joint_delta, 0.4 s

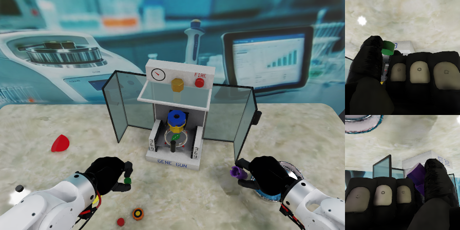R joints -89 -22 47 -100 -35 -3 -24, 415 -233 96, 25 61 -75, -96 8 -26, 23, tips -34 -109 211, -35 -154 209, -15 -109 143, -2 -110 132, 8 -111 124. L joints 103 -46 -68 -120 52 11 -21, 388 117 112, 9 -60 -80, 99 16 0, 17, tips -21 114 208, -23 152 206, -10 112 139, 3 112 130, 13 114 120. Camera 74 -14 715, 70 0 -72, -1 -100 0

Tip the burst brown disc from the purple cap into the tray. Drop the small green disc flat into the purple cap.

R496378475513575421479483t500500500i500500500 L415450576382567593340483t500500500i500500500
